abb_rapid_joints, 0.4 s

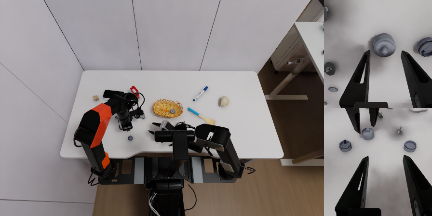R joints 62 122 -25 -84 4 1, 203 84 66, 40 89 -20, 91 -41 0, 44. L joints -25 104 -65 52 -1 45, 223 224 34, -2 1 -100, -94 -35 1, 40. Camera -167 38 937, 49 -1 -87, 0 -100 1
T_ROB_R: MoveAbsJ [62.1,121.6,-25.5,-84.2,3.6,1.3], vmax, fine, tool0;
T_ROB_R: g_MoveTo 43.6;
T_ROB_L: MoveAbsJ [-24.8,103.9,-64.8,52.3,-0.9,45.0], vmax, fine, tool0;
T_ROB_L: g_MoveTo 40.1;

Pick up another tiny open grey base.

T_ROB_R: g_MoveTo 44.3;
T_ROB_L: MoveAbsJ [-29.3,115.7,-86.4,61.1,-1.2,11.9], vmax, fine, tool0;
T_ROB_L: g_MoveTo 41.1;
